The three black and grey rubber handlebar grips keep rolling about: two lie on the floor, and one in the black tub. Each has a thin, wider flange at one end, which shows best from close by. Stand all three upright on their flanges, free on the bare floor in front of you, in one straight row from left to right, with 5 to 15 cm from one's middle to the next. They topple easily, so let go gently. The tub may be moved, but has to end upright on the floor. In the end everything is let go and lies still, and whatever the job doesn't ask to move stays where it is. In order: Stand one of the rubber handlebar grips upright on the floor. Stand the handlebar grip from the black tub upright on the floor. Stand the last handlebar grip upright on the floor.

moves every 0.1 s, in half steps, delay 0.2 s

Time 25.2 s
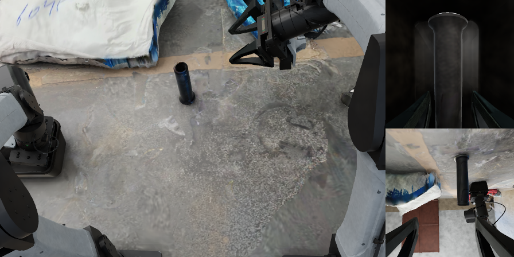C566 R510635355416553510489501401070 L398668314462592504503496600050

L510510496497502494500
L510510496
L509510495
L509508495
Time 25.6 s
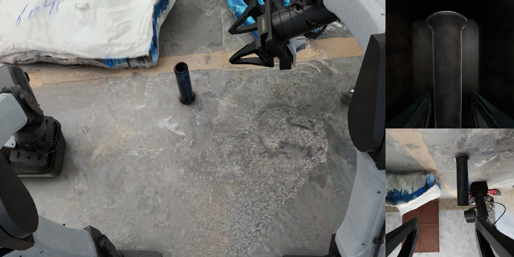C566 R510635355416553510489501401070 L398668314462592505503496600049

L509508495
L509508495
L509508495
L509508495
L509508495
L507508496
L507508496
L507508496
L509508495497502497466
L509508495497502497465
L504500499499500499482
L504498502500500497491
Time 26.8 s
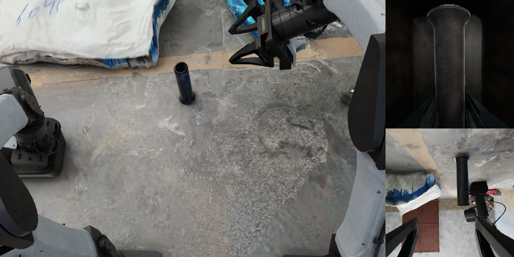C566 R510635355416553510489501401070 L399669314463593504503497600034

L504498502500500497491
L504498502501500499491
L512480483492500494490
L521462467483500491490
L531426460482500484490
L537390460485498481490
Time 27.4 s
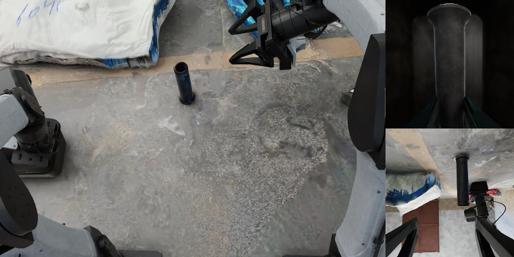C566 R510635355416553510489501401070 L400669313464593502504499600025

L547358492498492469490
L556340519511486457490
L572356542517480443490
L585376549519476433490
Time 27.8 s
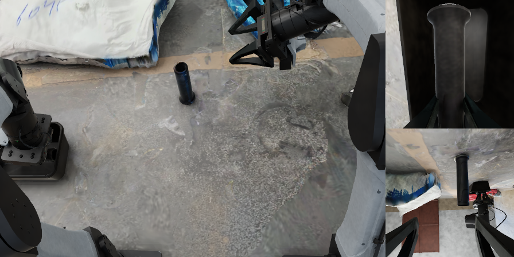C566 R510635355416553510489501401070 L405656310478597496504505600025

L594402557517476427490
L598418564517476427490
L602426571519478427490
L604426578522478427490
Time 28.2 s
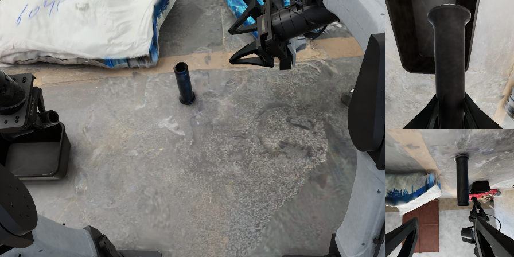C566 R510635355416553510489501401070 L415639321509599505495495600025

L605432585525480427490
L606438593526482429490
L606448595528484427490
L603452598531484427490
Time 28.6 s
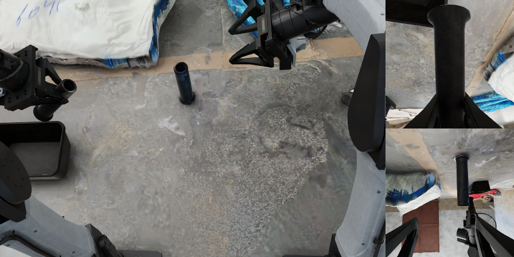C566 R510635355416553510489501401070 L428633332542590515482492598025

L597464601533484428490
L596476596535486426490
L591498579532488429490
L581510569530492433490
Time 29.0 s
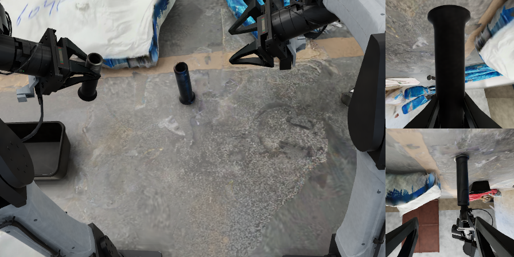C566 R510635355416553510489501401070 L443632343568568526472492596025

L562516549524494444490
L546518537520496454490
L529512519512496469490
L521508508505498479490
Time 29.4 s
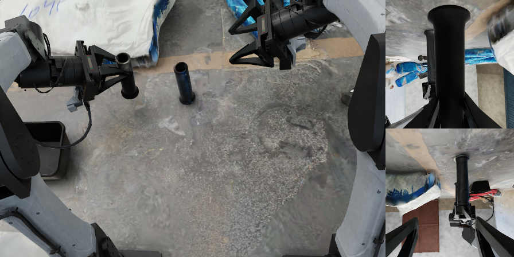C566 R510635355416553510489501401070 L455641348584544532465498594025

L512490507507498488490
L508480512509500492490
L507474513510500493490
L505472514509500495490
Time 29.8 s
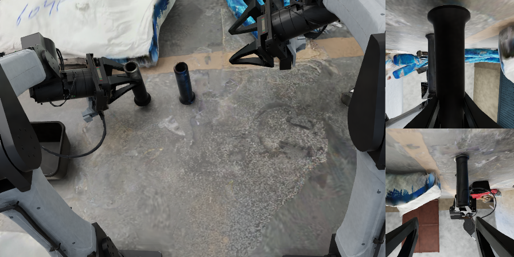C566 R510635355416553510489501401070 L457647347587537534463502593025

L507472513509500495490
L505472511509502495490
L504474510507502496490
L503478509507500499490
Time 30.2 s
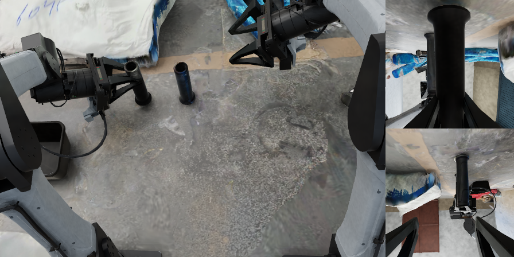C566 R510635355416553510489501401070 L458647348587536534463502593025

L500482508506500500490
L500486506
L498486504
L498488504
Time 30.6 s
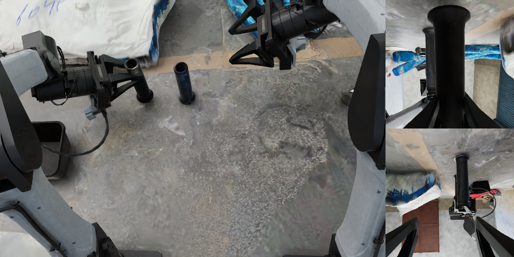C566 R510635355416553510489501401070 L458645348588533534463502593025

L499492501
hold
hold
hold
